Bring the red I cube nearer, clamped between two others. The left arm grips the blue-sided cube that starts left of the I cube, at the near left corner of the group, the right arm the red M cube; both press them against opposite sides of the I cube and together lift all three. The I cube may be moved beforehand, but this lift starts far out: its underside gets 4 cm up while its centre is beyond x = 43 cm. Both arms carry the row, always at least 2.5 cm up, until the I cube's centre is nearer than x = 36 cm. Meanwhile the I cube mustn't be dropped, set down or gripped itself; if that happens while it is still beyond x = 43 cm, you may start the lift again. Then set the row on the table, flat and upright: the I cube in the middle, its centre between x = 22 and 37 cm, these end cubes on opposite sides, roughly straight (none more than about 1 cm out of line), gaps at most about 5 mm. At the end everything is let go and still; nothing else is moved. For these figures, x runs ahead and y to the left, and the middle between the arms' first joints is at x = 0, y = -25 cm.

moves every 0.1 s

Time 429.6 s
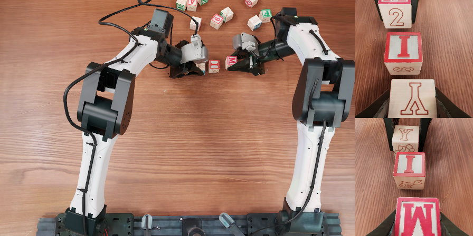C572 R535715359418558498500502600030 L515719355579561495496497400029

R521494499 L472484504
R518497501502500498490 L476484504503498500490
R519493498 L475476503504498500490
R521487495 L474470500503498499490
R518489496 L477471502504498499490
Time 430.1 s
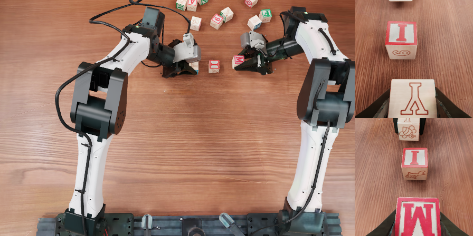C572 R540712358418557498500504600030 L509716355579561495497496400029

R514491500504500497490 L481477504504498499490
R509494500504500497490 L485485503503499500490
R507493500503499498490 L487490501
R507493498 L487490502
R507493500503499498490 L487489503
